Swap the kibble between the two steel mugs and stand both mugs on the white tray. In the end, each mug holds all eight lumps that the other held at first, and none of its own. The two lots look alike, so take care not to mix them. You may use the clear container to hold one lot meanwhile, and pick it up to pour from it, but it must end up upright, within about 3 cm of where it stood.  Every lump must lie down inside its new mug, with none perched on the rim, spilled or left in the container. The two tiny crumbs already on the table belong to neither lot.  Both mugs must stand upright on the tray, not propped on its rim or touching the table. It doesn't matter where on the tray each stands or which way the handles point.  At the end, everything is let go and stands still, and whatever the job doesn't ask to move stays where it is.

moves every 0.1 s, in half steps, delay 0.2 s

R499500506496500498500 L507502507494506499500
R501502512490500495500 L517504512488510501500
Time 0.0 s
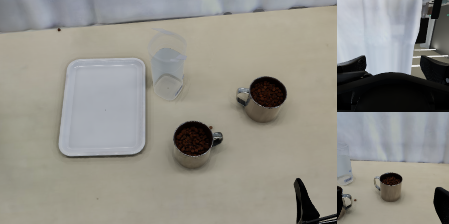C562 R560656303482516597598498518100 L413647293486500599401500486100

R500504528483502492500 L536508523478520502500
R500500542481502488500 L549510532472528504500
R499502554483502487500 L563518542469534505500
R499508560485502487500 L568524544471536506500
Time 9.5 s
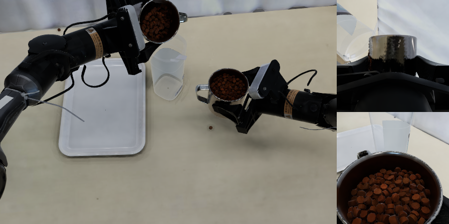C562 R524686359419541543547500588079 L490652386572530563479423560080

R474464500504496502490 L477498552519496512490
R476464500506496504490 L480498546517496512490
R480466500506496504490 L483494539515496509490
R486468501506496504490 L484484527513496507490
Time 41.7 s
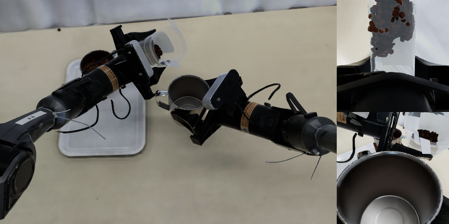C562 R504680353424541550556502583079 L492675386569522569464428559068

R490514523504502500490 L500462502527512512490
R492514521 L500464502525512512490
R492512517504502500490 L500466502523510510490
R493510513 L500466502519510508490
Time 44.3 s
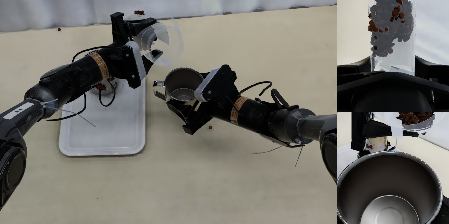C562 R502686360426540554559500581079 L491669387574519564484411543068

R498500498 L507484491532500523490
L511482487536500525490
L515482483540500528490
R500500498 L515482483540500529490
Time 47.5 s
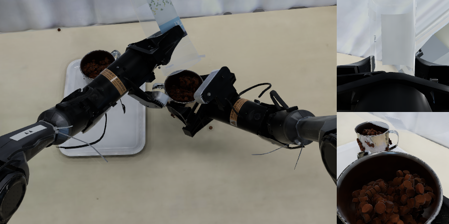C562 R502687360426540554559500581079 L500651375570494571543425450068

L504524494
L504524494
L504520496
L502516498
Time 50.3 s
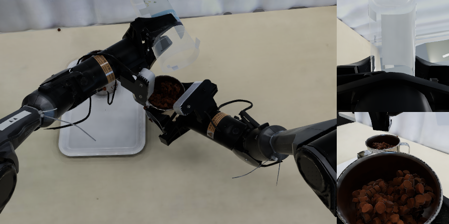C562 R490686355427531561565503576079 L499651377581503558507400496068

R467520487498508500490 L493506507458512476490
R465518489498510500490 L493508507458512476490
R463514491500510500490 L493510507458510476490
R460512493500510498490 L493512507456510476490
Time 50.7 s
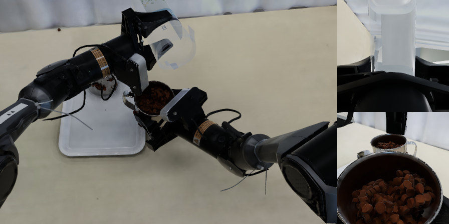C562 R485688353429531564568504573079 L498653378585505553496401516068

R460514495500510498490 L496514506456508478490
R460516495498512498490 L497514506456508480490
R460516495498512496490 L500516504456506480490
R460516495498512496490 L502518504456506480490
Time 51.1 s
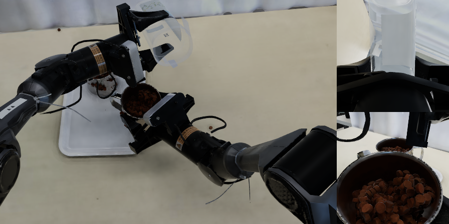C562 R477687353434529569573504568079 L498656380587508548484411543068

R460516495498512496490 L502520504453506482490
R460516495496514496490 L502520504453504482490
R460518495496514496490 L502522504453502484490
R460518495496512496490 L502524502453502484490
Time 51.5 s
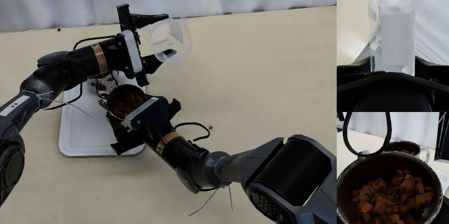C562 R471687352439529574577503563079 L499660381589511545478425562068

R462518495496510496490 L504526502453502484490
R462516495497510494490 L504528500453502484490
R462516497497510494490 L502530500451502486490
R464516499497508494490 L502532498451504486490
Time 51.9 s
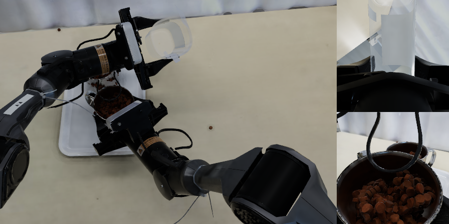C562 R464688352445529578582503557079 L500665381590514541472445579068

R468518499495508494490 L500534498453504486490
R472520500495506492490 L500534498455502488490
R476522498495504492490 L498536498459502488490
R480524498495502490490 L496534498461502491490
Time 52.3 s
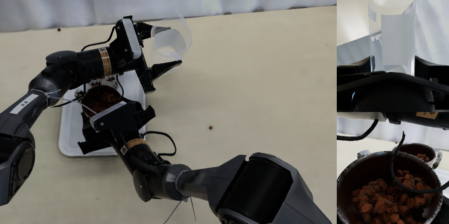C562 R459688353450530581586503552079 L501671381591518536470470591068

R486526497495500490490 L496530498467500491490
R488528495493500489490 L494528499469500491490
R492536495495498490490 L494530501476500494490
R493544493495498492490 L494534501482500494490
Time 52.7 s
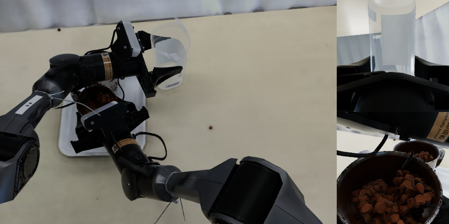C562 R457690354454534582587501549079 L501678381592521532469493595068

R493550493497496494490 L494536501492500497490
R493552493497496494490 L496536502
R493542493498496496490 L496524502
R492528495 L496512504
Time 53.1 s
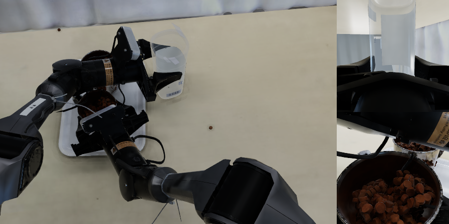C562 R457697354455537582588499548079 L501685380593522531469499595068

R492514495502496500522 L496512504500500498533
R490506495502494500522 L494510503500500500533
R492504495502494498518 L494510501498500500527
R495516492498494496500 L494504501500500500507
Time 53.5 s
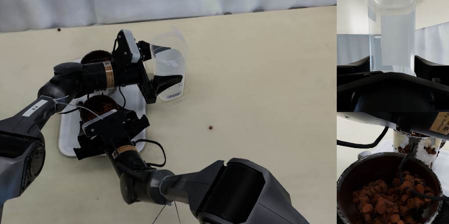C562 R457698354455535582588500548097 L501686380593521530469499595093

R497520492496496496500 L494500501
R497522490496496496500 L494500501
R497520492496496496500 L496502502
R504510480496496496500 L482496496
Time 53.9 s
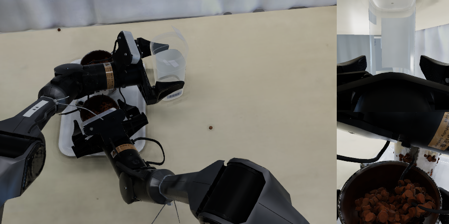C562 R457697354455534582588499548099 L501686380593521530469499595099

R513500469494496496500 L469490489
R526484450494496496500 L447478481498496502500
R535466441496496498500 L434460478498492502500
R537460441 L433452480500490502500
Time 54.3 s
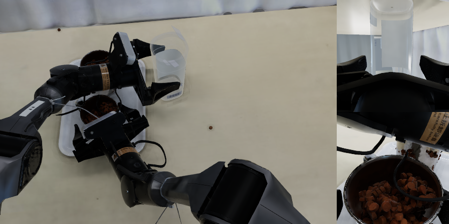C562 R458697350454537581586498550099 L496687379593522531468500595099

R535458447498496500500 L439450481502486500500
R530460454500494500500 L449456482502484498500
R528464460500494500500 L457464484502484498500
R523472466500494500500 L465470489502484500500
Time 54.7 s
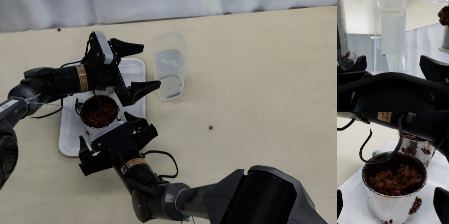C562 R463690341451538579585499553099 L485680376590522537462501592099

R518478473500494500500 L470474493502486500500
R514484481 L478480496502488502500
R512488483 L480484498502490502500
R511490485500496498500 L482488498502490502500
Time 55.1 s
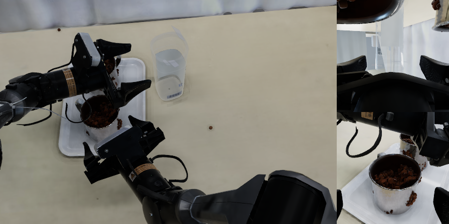C562 R465685336448538577583499556099 L481676374588521542457500590099

R511492485 L482488498502490500500
R513492485 L482488498502490500500
R511492485500496498500 L482486498502490500500
R511494485 L484486499500492502500
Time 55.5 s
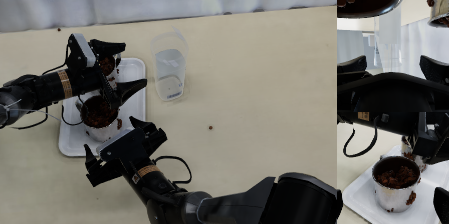C562 R466683334447537576582499557099 L479675374586521546453500588099

R509498489 L488490499500494502500
R507502493 L492494499
R504504496 L496496500
R504504496 L496498500
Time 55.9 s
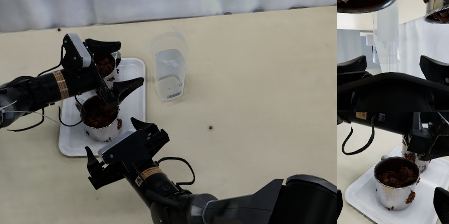C562 R467682333446537576581498559099 L477673373585521548451499587099

R504504496 L496496500
R504504496 L498496500
R504502498 L498496502
hold
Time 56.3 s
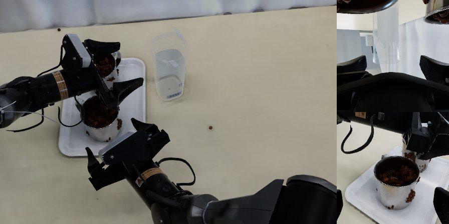C562 R468682333446537576581498559099 L477673373585521548451499587099

hold
hold
hold
hold
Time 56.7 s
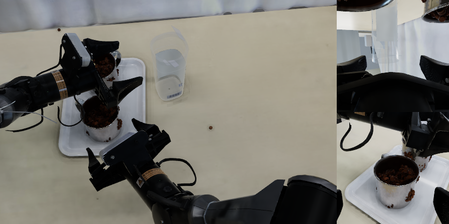C562 R468682333446537576581498559099 L476673374585521549450499587099

hold
hold
hold
hold
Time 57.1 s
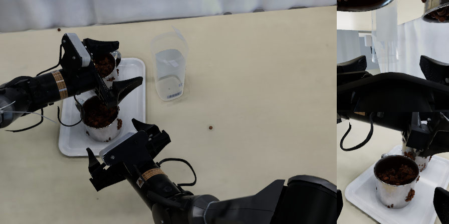C562 R468682332446537575581498559099 L476673374585521549450499587099

hold
hold
hold
hold
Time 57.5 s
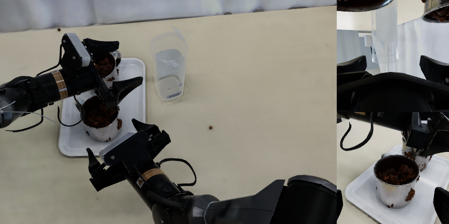C562 R468682332446537575581498559099 L476673374585521549450499587099

hold
hold
hold
hold
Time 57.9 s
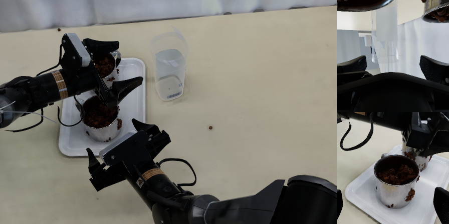C562 R468682332446537575581498559099 L476673374585521549450499587099

done
